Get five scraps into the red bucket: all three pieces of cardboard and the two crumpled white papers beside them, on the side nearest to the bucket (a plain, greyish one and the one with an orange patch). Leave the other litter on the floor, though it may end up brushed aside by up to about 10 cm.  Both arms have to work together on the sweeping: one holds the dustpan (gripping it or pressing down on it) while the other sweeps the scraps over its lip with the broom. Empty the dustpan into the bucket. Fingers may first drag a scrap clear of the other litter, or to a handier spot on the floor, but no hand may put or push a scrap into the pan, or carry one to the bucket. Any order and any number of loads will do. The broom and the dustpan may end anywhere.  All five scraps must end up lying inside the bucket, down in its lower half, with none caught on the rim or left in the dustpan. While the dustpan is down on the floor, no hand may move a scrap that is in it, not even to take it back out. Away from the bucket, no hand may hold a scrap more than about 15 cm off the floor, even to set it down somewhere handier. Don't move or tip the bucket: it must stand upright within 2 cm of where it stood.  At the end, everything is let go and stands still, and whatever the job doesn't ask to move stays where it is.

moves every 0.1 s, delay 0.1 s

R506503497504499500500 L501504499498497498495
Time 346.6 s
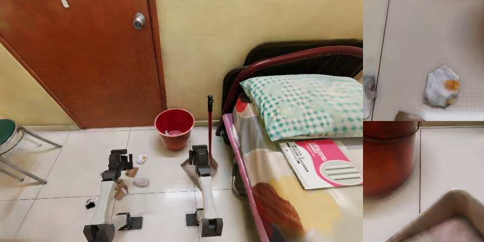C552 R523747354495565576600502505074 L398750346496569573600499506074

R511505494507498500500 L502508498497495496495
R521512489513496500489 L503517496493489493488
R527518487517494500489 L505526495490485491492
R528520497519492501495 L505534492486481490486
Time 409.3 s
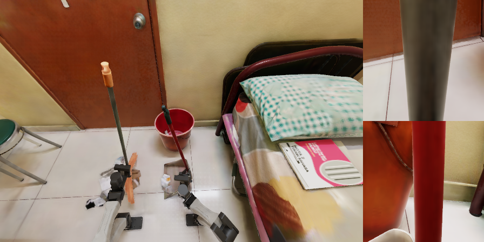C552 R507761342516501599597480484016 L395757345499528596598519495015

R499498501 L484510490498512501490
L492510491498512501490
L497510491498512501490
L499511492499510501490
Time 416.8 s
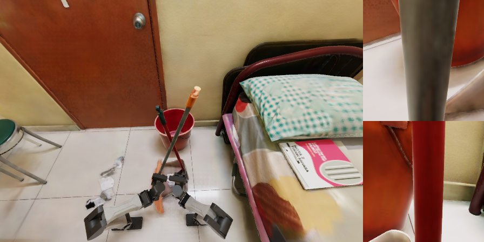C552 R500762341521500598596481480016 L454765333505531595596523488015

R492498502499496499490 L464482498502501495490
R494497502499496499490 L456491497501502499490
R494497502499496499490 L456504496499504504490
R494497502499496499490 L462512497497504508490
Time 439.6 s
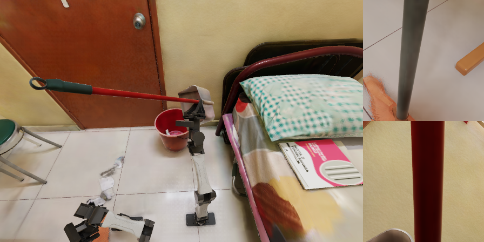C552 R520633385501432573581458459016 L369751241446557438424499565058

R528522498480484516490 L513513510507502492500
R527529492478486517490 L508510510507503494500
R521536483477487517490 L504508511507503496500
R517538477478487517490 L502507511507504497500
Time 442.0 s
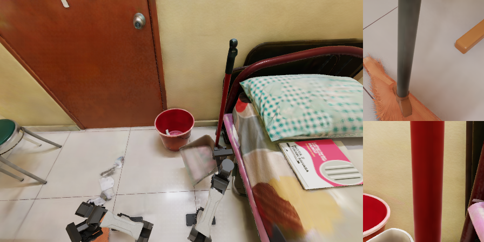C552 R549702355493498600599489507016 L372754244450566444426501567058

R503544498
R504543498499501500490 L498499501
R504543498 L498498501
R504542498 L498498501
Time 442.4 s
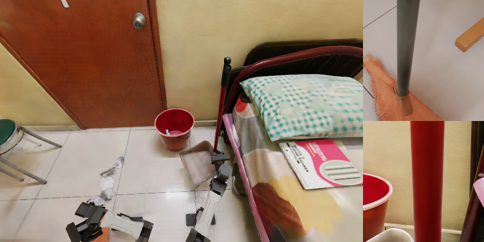C552 R549717355492501600599490508016 L373754245450566444426501568058

R503544498501502500490 L499499501
R503544498500502500490 L499499501
R504542498
R504542497
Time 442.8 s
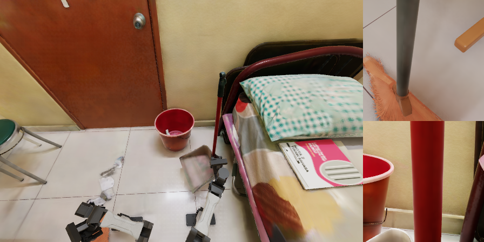C552 R548730354492502600599490508016 L372754245449566444426501568058

R503543497501502500490
R503542497
R502541497501501500490
R503541497
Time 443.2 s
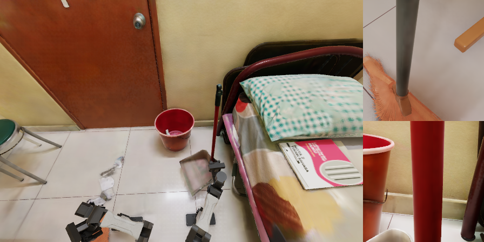C552 R548744353492504600599490508016 L372753245449566445426500568058

R503541498501502500490
R503541499
R503537499
R503531499
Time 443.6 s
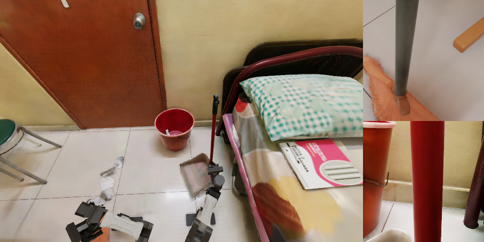C552 R548758353492505600599490509016 L372753245449566445426499568058

R503525499
R502521498
R502514498
R502509497
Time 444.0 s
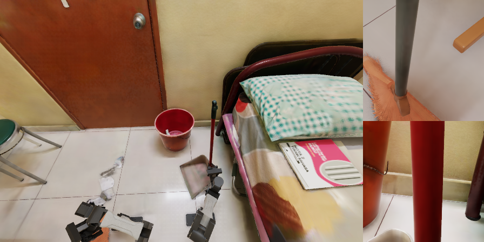C552 R549764353492504600599489509016 L372753245449566445426499567058

R502507497
R501508497
R501511496498502502490
R501513496497502503490
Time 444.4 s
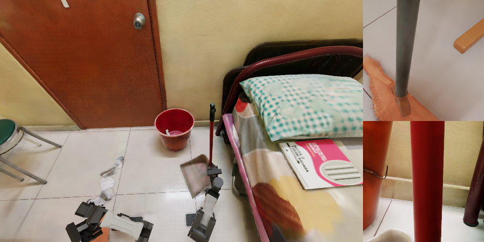C552 R549763353492501600599487508016 L372753245449566444426500567058

R501514496496502503490
R501514496496502503521
R501514496496502503521
R501514496496502504520
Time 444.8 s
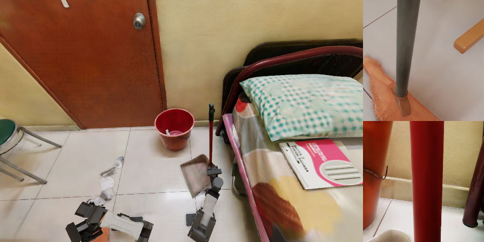C552 R549762353492500600599486508037 L372753245449566444426500567058

R500517495495502504500
R500519495494502505500
R500520495494502505500
R500520495494502505500
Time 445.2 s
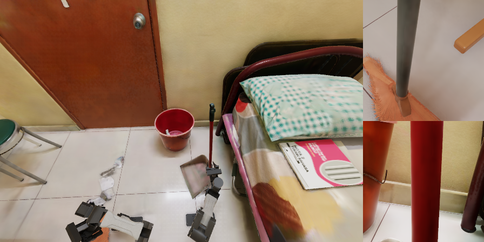C552 R549761354492498600599485508037 L372753245449566444426500567058

R500521495493502505518
R500522495493502506518
R500523495493502506509
R500523495493502506500
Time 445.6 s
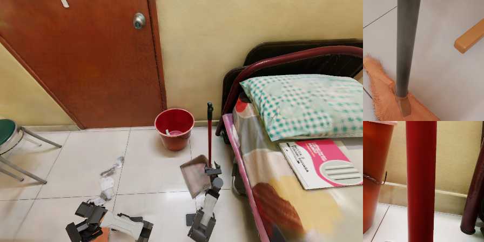C552 R549760354492497600598484508056 L372753245449566444426500567058

R500523495493502506500
R500524494492502506500
R500525494492502506500
R500524489492502506500
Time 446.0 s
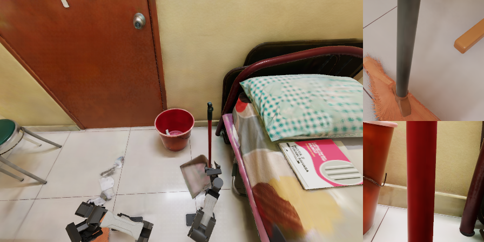C552 R549760354492497600598484508056 L372753245449566444426500567058

R500522484492502506500
R501520471491502507500
R500523460489501508500
R498533467487501510500
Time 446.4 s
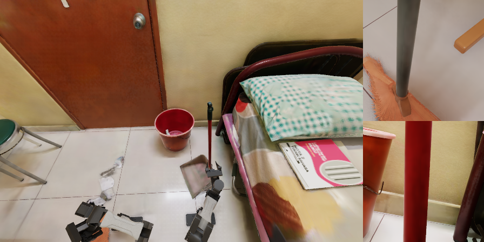C552 R551754350493492599598480505056 L372753245449566444426500567058

R494539470485499512500
R493544475483498514500
R495542474483499515500
R495534480485499514500
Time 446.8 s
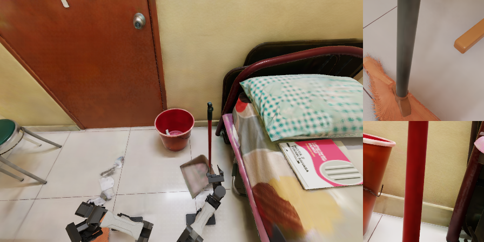C552 R552749340494491599597477504056 L372753245449566444426500567058

R494531487486499514500
R495528492487499514500
R497522493489500512500
R499519494490501511500
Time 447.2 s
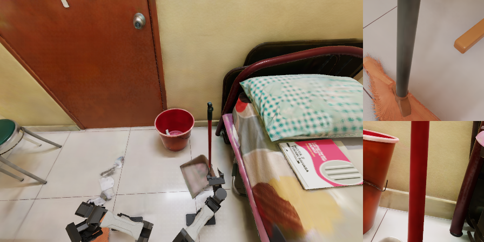C552 R550750337492495600598480507056 L372753245449566444426500567058

R500519494490501511500
R500519494490501511500
R500519494491501511500
R500521495491501510500
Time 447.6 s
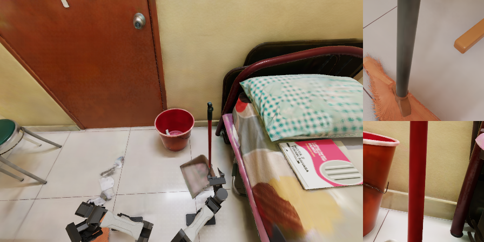C552 R551747336492496600598481507056 L372753245449566444426500567058

R500524497491502510500
R500525497491502511500
R500525498492502510500
R500524498492502510500
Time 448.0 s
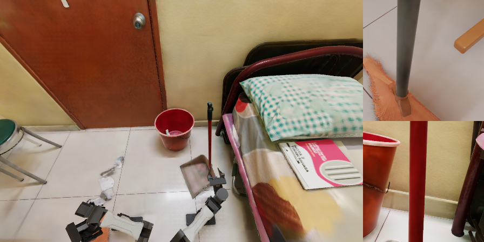C552 R550747336492497600598482507056 L372753245449566444426500567058

R500524498492502509500
R501524498492502509500
R501524498492502509500
R501524498492502509500
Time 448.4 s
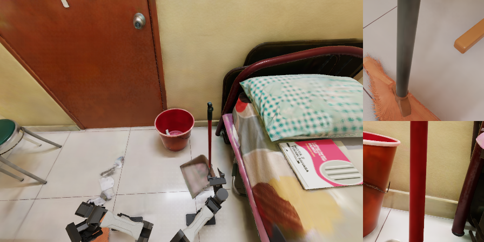C552 R550747335492497600598482508056 L372753245449566444426500567058

R501524498492502509500
R501524498492502509500
R501524498492502509500
R501524498493502509500
R501524498493502509500
R500522499493501509500
R500522499493501509500
R501522498493501509500
R500522498493502508500
R501522498493502508500
R501522499493502508500
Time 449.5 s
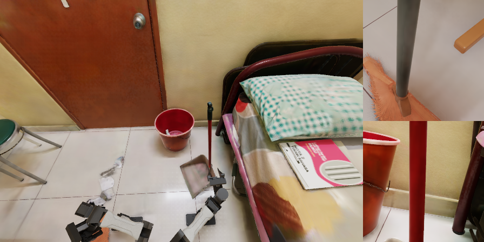C552 R550748335492498600598483508056 L372753245449566444426500567058

R501521499493502508500
R501521499494501508500
R501520498494502508500
R501520498494502508500
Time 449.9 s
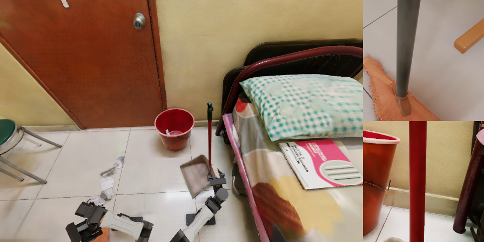C552 R550748335492498600598483508056 L372753245449566444426500567058

R500520499494501507500
R500520499494501508500
R500520499494501508500
R501520499494501508500
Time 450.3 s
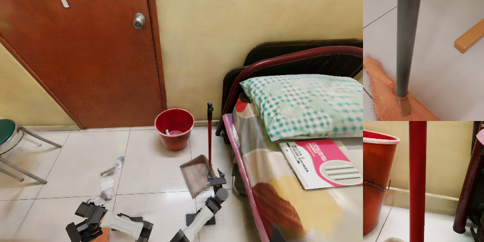C552 R550748335492498600598483508056 L372753245449566444426500567058

R501520499494502507500
R501520499494502507500
R500519498494502507500
R501520499494502508500
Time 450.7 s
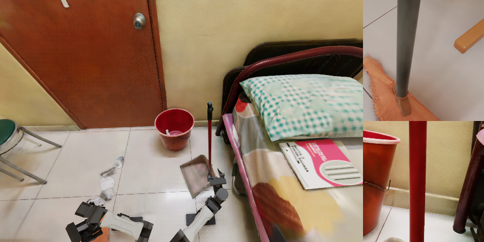C552 R550748335492498600598483508056 L372753245449566444426500567058

R501520499494502508500
R501520498494502508500
R502520498494502508500
done
